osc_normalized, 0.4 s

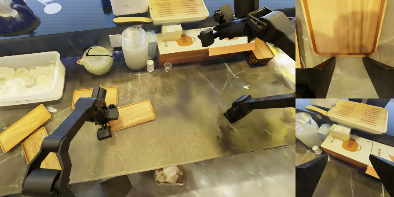R 349 -395 283, 75 -1 -66, 1 -100 3, 86. L 299 193 15, 0 0 -100, -97 23 0, 56. Camera 23 105 732, 37 -21 -91, -51 -86 0

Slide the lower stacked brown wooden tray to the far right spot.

[0.000, 0.000, 0.000, 0.000, 0.000, 0.000, -0.99, -0.032, -0.134, -0.001, -0.003, 0.002, 0.009, -0.31]
